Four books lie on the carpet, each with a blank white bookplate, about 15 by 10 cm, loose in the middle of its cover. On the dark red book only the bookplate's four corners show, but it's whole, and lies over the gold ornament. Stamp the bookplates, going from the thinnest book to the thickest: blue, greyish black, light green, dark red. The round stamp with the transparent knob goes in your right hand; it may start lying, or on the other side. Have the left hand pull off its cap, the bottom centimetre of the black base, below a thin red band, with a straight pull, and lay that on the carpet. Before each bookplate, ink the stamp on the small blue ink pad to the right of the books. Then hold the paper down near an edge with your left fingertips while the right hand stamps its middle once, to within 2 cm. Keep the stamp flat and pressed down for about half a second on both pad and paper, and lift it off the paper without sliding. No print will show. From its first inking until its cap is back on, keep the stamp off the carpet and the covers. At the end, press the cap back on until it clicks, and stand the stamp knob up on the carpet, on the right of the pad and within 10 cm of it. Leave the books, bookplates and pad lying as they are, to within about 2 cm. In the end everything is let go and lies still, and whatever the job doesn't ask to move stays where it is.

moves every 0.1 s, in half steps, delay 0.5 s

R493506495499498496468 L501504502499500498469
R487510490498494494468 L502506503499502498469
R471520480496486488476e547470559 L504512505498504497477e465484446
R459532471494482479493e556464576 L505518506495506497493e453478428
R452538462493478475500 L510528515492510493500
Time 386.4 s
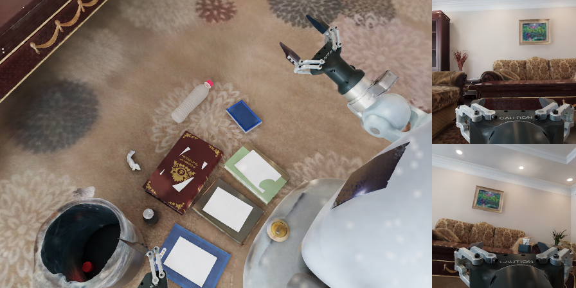C564 R539632387428469562568488572102e660645279 L440648261414488550551500586101e582648177

R452536462493478478500 L511534514493508491500
R453536463493478478500 L511536514490508490500e455476447
R453536463493480478500 L511538514490510490500e446472438
R453534466495480478500 L512538518490512490500
R453536466494478479500 L511538514490510490500
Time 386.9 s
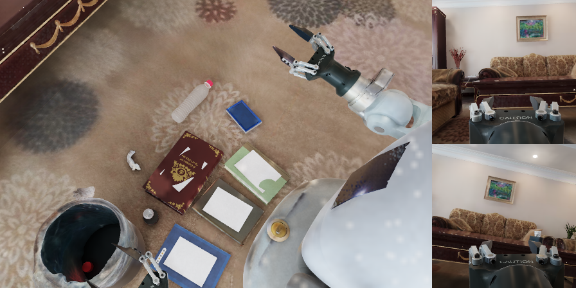C564 R532638382418482555557483580070e667641288 L440651262416492554554501584070e576645169

R457538468495480481500 L511536514490510490500
R457540468495482481500 L510536513490510490500e473490478
R458544470495482481500 L509536511490510490500e474492480
R459544471495482481500 L509538511490510490500
R460550473493482482500 L509536511491508492500
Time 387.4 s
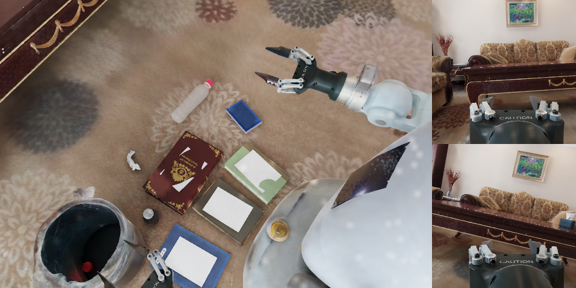C564 R520649373408503539537479590070e669640301 L443660266420504560560504580070e568641160

R460548473493482482500 L507536512491508492500
R463552476495484481500 L508536514491510492500
R463550476496484483500 L508534514490510490500
R466554476495484484500 L508536514490510490500
R465556479495484484500 L510532515491510492500
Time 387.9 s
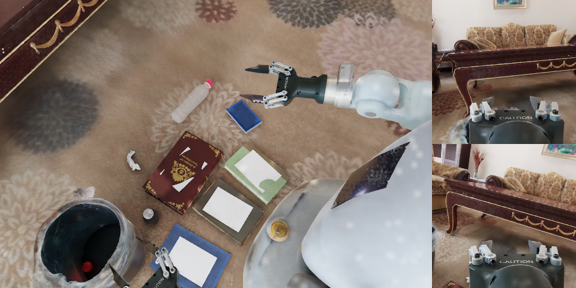C564 R509660365405521523519479596070e666643316 L445670269426516566567505574070e563639156

R465558479495486484500 L508536514491510492500
R465558479495486484500 L508536514493510491500
R467558478495486484500 L508536514491510489500
R468558482498486484500 L510536513490510490500
R469560481498486484500e454508552 L508532514491510492500
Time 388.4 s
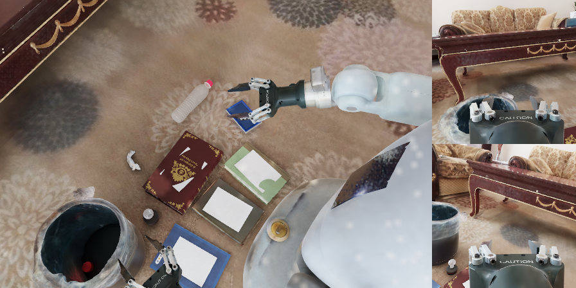C564 R500674358407537508501482598070e659648330 L447679272434528570573505568070e557640154

R471562482496486485500e453508550 L508536514491510492500
R471562482496486485500 L508536514491510492500
R472562484495488484500 L511536514490510490500
R471560482496488485500 L510534513490508490500
R472554484497488487500 L507528512492508493500
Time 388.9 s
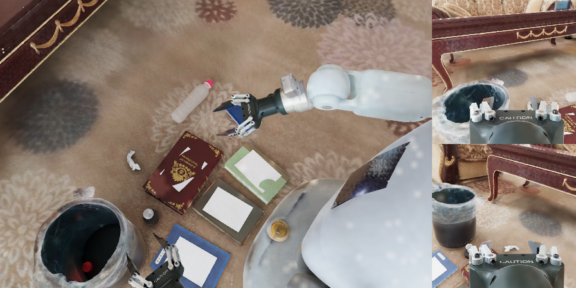C564 R492688352413549495487487598070e647653341 L450687275443539572579503561070e550641152

R481538489497492490500e462500530 L505520509496506495500
R482530494498494491500e468496528 L504514505498504497500
R486530496499494493500 L504512505498502497500
R488530494499494493500 L504510505498502497500
R489524493498496494500 L502508503
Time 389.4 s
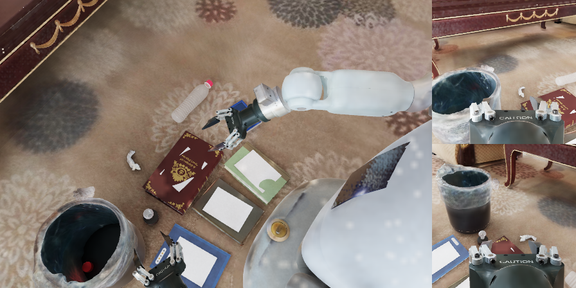C564 R485703346422560482474494596070e636656350 L452696279452549573584502554070e543642152

R489518496 L501506502499502498500
R494512499500498497500e489490519 L501504502
R496510498499498496500e489488524 L500504503499502498500
R494510502 L501504502e483496495
R494514499500498497500 L501504502e482494494
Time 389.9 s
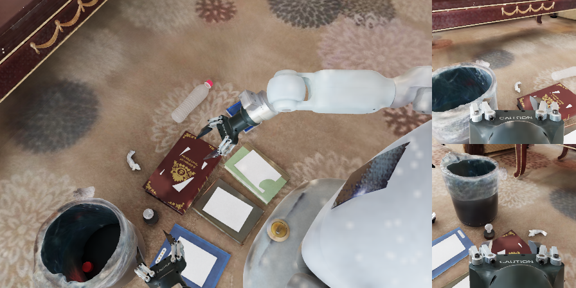C564 R482710344426564477468497595070e628656354 L453698279454551573585501553070e540643153

R495516497499496496500 L501506502497502500500
R493508498 L503506500
R496504501e493492513
Re499492511
R501502504
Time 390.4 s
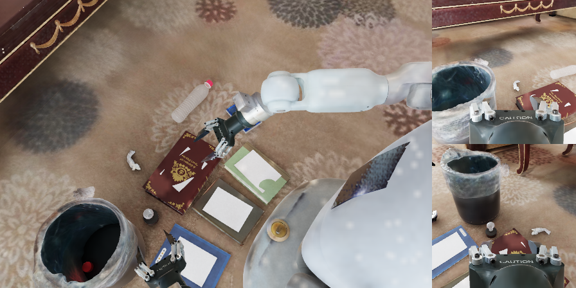C564 R481713343428565476467499594070e625655357 L453699280456552573585500552070e538643152

R501500504
R501500504
hold
hold
hold
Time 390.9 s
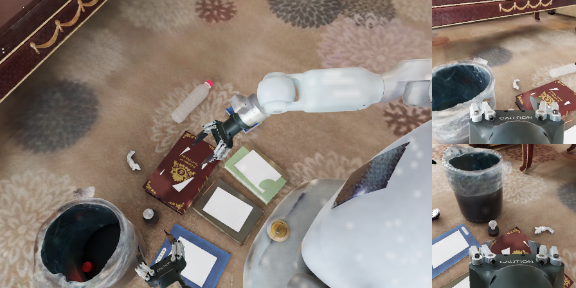C564 R480714342429566474466500594070e623655359 L453700280456553573586501551070e537643152

R495506497500500500515 L501502502502500496500
R491510492500500500515 L502502503504498492500
R483522482500500500511 L503504508506496482500
R476530476 L506506511510492474500
R473536470e468512498 L504506512512490470500
R472536471500500497500e466512499 L507508512513490469500e488510507
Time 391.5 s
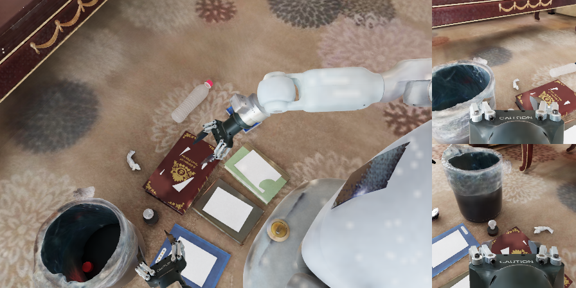C564 R480714343430566475466499594074e622655358 L454700280457553573586499551070e537643152

R473538473 L504506512513490469500e480504503
R472538471 L509512511512492467500
R472540471 L510510513512492467500
R472538471 L507508512514490466500e480504503
R472538471500502497500 L506508513514490466500e469498497
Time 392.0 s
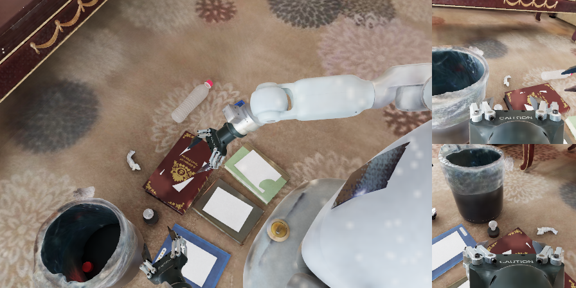C564 R474721338430567475466499594084e617659356 L456702283465556575579475555070e537647155

R473540473e463510492 L507514509511490468500
R472538468e462508494 L510512513511490466500
R473538473 L508510514514490466500e477500500
R472538471 L502506512515490468500e464490493
R472540471500500497500 L509516508511492466500
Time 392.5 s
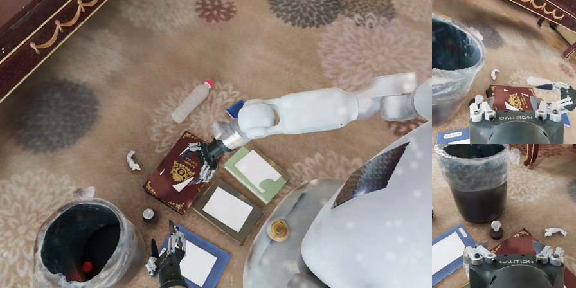C564 R467731331430568476467499594084e609663353 L459704286476556580563447556070e534649157

R473540473 L512514511511490466500
R472538471 L508510514512490467500e476498499
R474538474 L507510512512490467500e463486492
R476534476500500497500 L505514506509492473500
R483524482 L508510507507494479500
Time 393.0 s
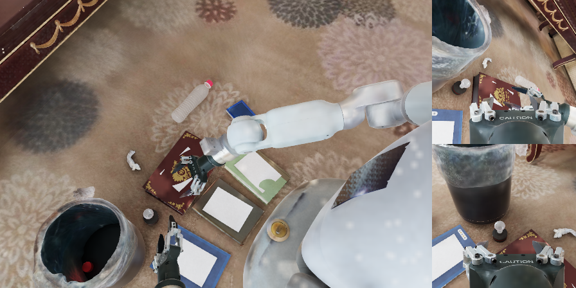C564 R460740325431568476467499594084e600666349 L462707289487552584538425553070e528649157

R486518486 L505506506508496484500e467484491
R487518487e478496502 L503502508506496485500e455474485
R489516486e478496505 L501508502503498488500
R490512490 L504504505504498489500
R491512489 L502504503504496492500e467478491
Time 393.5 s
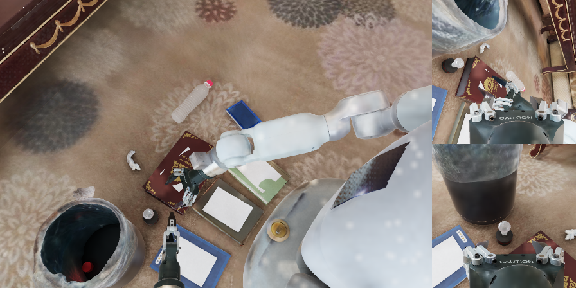C564 R454748319432569476467500594084e592668345 L465709292493547588513413548070e524649158

R493506491 L502500503503498495500e458468485
R494506492 L503504500502500496500
R491508492 L500502503502498493500
R493508491502500499500e484494505 L500502503502498493500e473484496
R497504492e487494510 Le475484494
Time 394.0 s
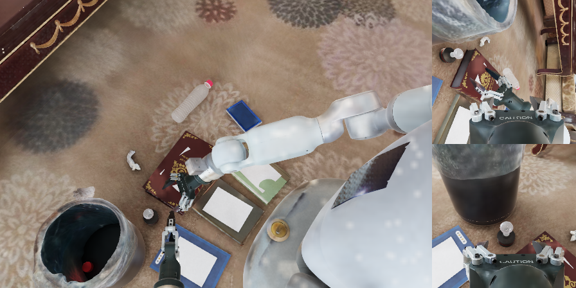C564 R452751317432569477467500594084e588668344 L466710294495543590502410544070e518646156

hold
hold
hold
hold
hold
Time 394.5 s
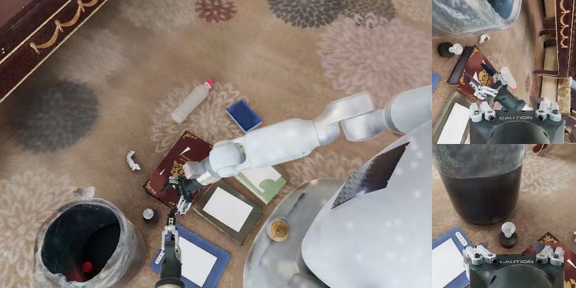C564 R450753315432570477467499594084e586668344 L466710294496543590499410543070e512642155

R492508496500500500469
R482514494500500500469
R463522486500500500477
R453528483500500500493
R467520488
R477522493
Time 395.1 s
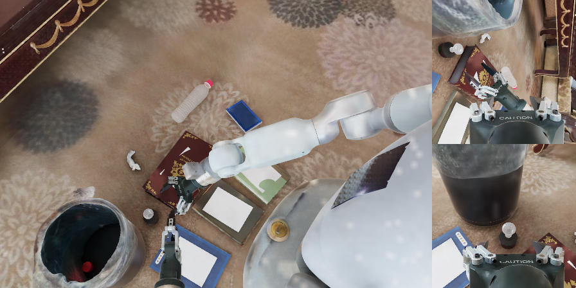C564 R450754315432570477467499594077e584668343 L466710294496543590499410543070e511642154

R477522493e461490496
R476520489e461488496
R481516495
R486512496
R489510493
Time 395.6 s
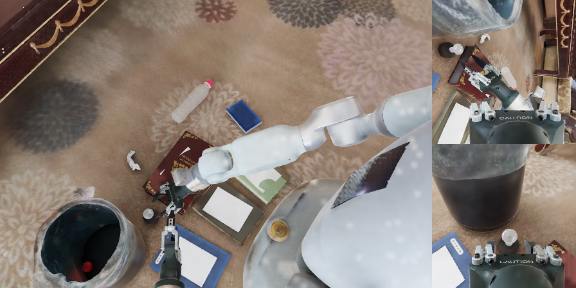C564 R442759313432570477468499595054e575668339 L466710294496543590498410543070e511642154

R489510493
R489510493
R488510494e476490499
R488510494e477490500
R493506498
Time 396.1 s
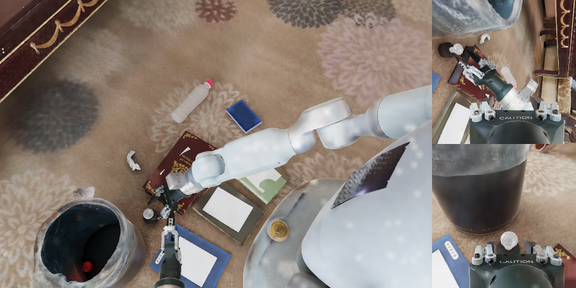C564 R438762311432570477468499595054e568666338 L466710294496543590498409543070e511642154

R498502497
R498500497500500500466
R498500497500500500466
R496498495498500501474
R498500497498500501487
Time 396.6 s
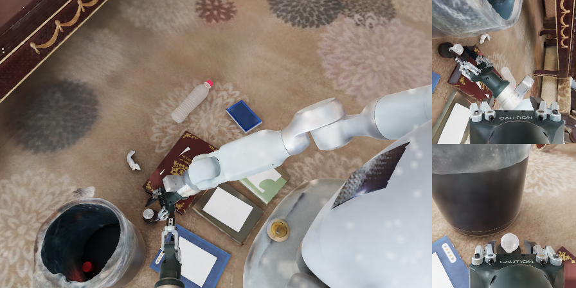C564 R435765310432570477467499595054e564665337 L466710294496543590498409543070e511642154

R499500498500500500486
R499500498500500500487
hold
hold
hold
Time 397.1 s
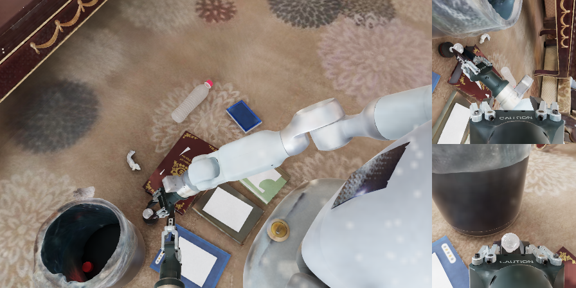C564 R435765310432570477467499595034e564665336 L466710294496543590498409543070e511642154

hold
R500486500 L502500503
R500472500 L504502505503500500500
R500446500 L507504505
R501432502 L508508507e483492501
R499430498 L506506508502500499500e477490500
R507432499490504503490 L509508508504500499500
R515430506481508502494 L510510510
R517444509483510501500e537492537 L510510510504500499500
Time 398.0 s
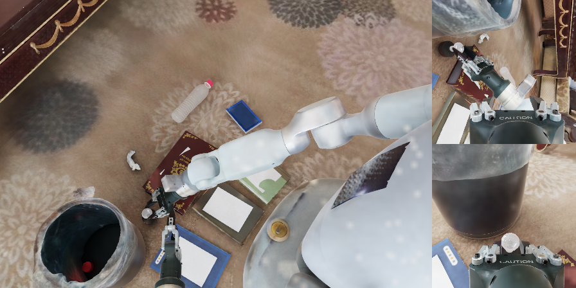C564 R435760310433571478468499595034e566665339 L467711295496542591499409541070e511642155

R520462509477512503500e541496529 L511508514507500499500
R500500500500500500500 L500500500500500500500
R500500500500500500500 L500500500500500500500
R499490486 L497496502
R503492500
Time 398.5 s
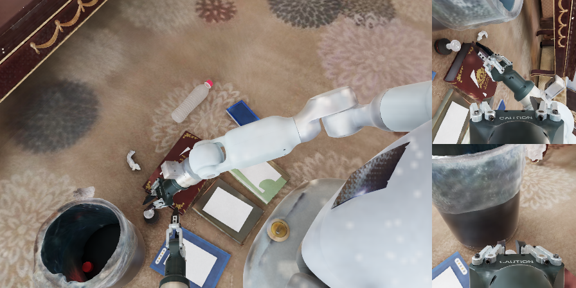C564 R437743311430567474473509596021e573664345 L469712297496538592498408538070e510643156

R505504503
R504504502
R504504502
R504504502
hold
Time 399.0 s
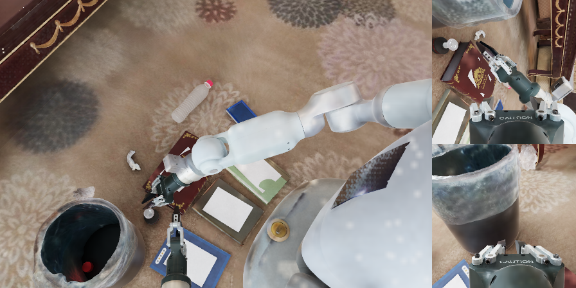C564 R437741311429565472474512596021e575664348 L469713298496537593498407537070e510644156

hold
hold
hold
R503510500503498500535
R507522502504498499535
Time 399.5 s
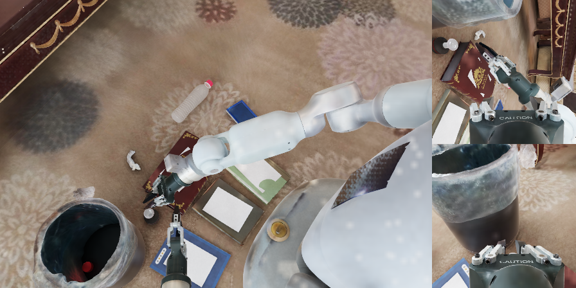C564 R438741311429565472474513596021e576664348 L469713298496537593498407537070e510644156

R517546505510496497526
R522558505513494497509
R521566501515492496500
R517564502513492497500e481496495
R507542499509496498500
R494532502
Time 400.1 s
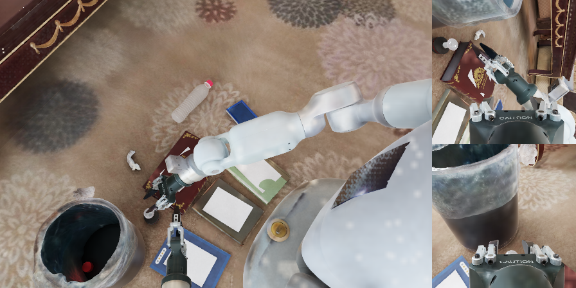C564 R439745312430566474473509596054e575664347 L469713298496537593498407537070e510644156

R482526497503498500500
R483528495
R488524502
R491516502
R490512500
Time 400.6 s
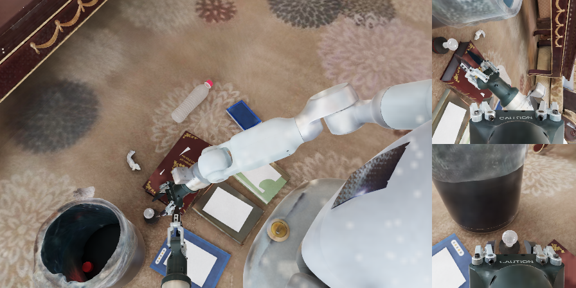C564 R442758312432570477469501595055e572664346 L469713298496537593498407537070e511644156

R488508497
R488508497
R488510497e475490497
R489510499e475490497
R491506502
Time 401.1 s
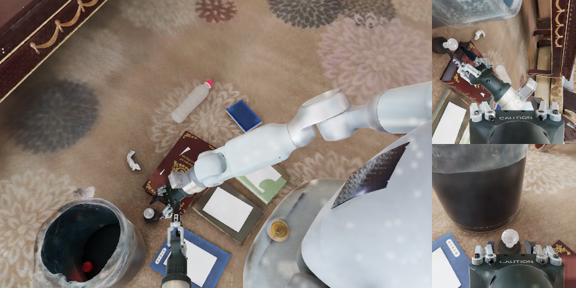C564 R439763311432570477468501595055e567664342 L469713298496537593498407537070e511644156

R493502501
R494500499502500499465
R496498498502500499465
R496496498503500500473
R497496500501498502487
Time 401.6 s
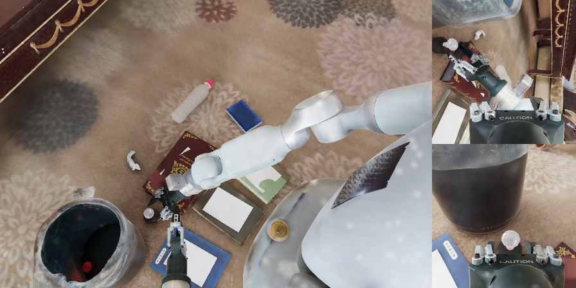C564 R437765311432570477468500595055e564663341 L469713298496537593498407537070e511644156

R499498498500498500488
R497498502500500500488
R498500504
hold
hold
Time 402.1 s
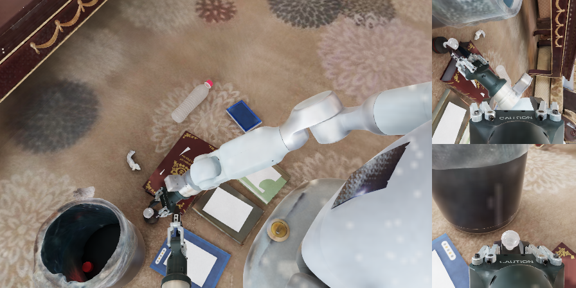C564 R437765310433570477468500595033e563663340 L469713298496537593498407537070e511644156

hold
hold
R499498498500500500514
R499498498500500500513
R499498498500500500511
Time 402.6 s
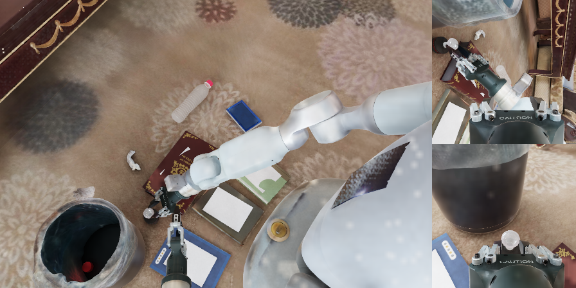C564 R437766311433570477468500595033e563663340 L469713298496537593498407537070e511644156

hold
hold
hold
hold
R497500500
R496498498
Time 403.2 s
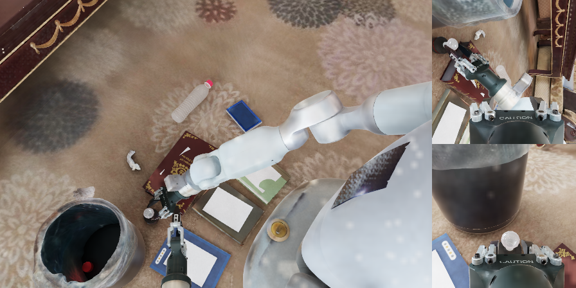C564 R437765311433570477468500595045e563663340 L469713298496537593498407537070e510644156

R496498498
R497498500
hold
hold
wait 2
R500500500500500500475
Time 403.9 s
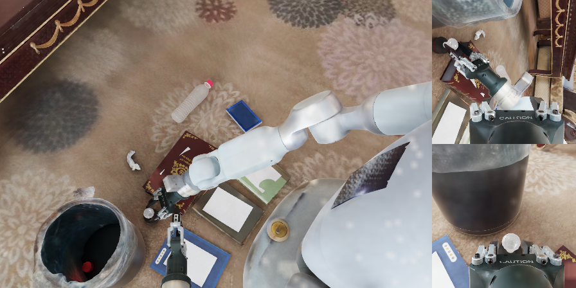C564 R436765310433570477467500595045e562662340 L469713298496537593498407537070e510644156

R500500500500500500475
R500500500500500500481
R500500500500500500487
R500500500500500500487
R500500500500500500487
hold
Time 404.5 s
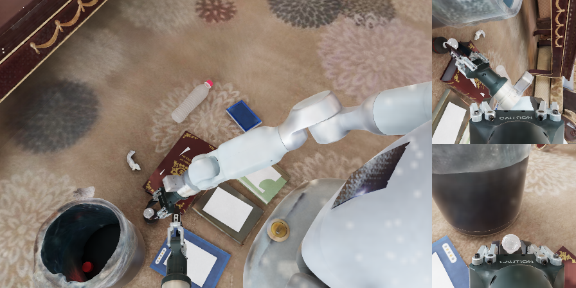C564 R436765310433570477468500595033e562662340 L469713298496537593498407537070e511644157

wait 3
R500486500 L501500502
R500472500 L504502505
R497446500 L505504506503500500500
R498430501 L507504505
R496428498 L504506502e486494501
R503428500490504503490 L505506506504500499500e484496502
R512428506481508505490 L509508508
R513440510483508504490 L508512507
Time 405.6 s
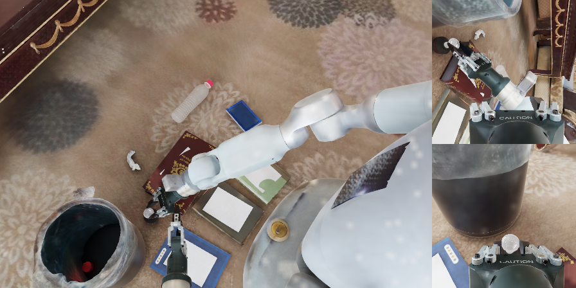C564 R436760310433571477468500595033e565662343 L470713299496536593498407536070e510645157

R523464507477512503490 L510510513504500499500
R526476507468516505490 L512512516507500499500
R537488517465518505490e557508514 L515514516506500498500
R535488521467518503490e554506510 L515514516506500498500
R532486518467516503490 L515514516507498499500
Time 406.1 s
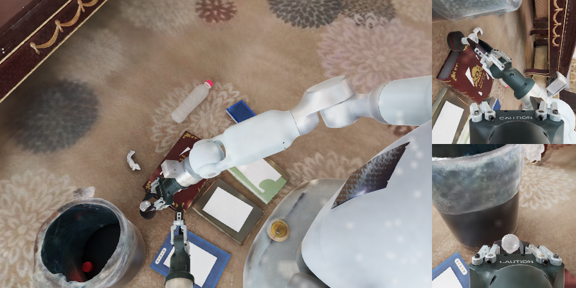C564 R437743312431567474472508596033e573661350 L471714301496534594498406534070e510646158

R532486515465518505490 L517516518506498498500
R533488519465518505490 L517516518506500498500e500514516
R535486518465518505490 L514512517507500499500e495514517
R533486519465518505490 L514516514507500499500
R535486518465518505490 L515516516506500498500
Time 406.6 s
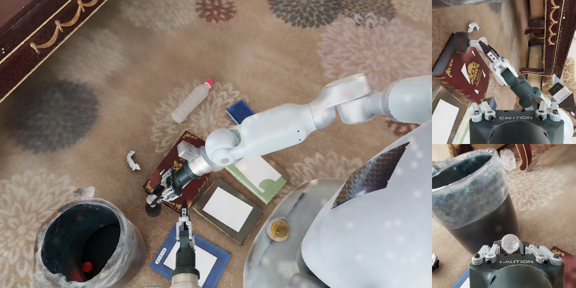C564 R444738315424556466485536592033e585663352 L475717305496528596497404528070e512650162

R535488521467518503490 L514516517506500498500
R536488523467518503490 L515514519507500499500
R539490523465518505490 L515516516506500498500
R542492523465518505490 L515516516506500498500
R547496527467520503490 L515514516507500499500
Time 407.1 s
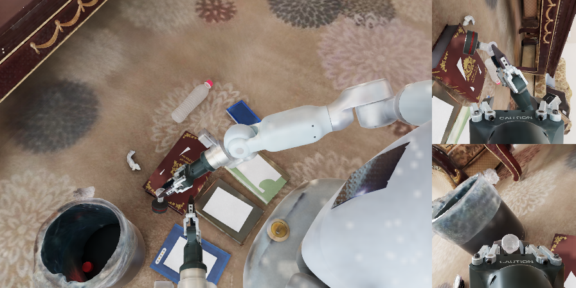C564 R452733319416541464497563578033e598665350 L478720309496522597496403522070e513655166

R549496530467520503490e555506469 L515514516506500498500
R555498530466518502490 L514516517506498498500
R555498530466518502490 L514514517507500499500
R559500532467518503490 L517516518506500498500
R563500531465518505490 L512516516504500499500
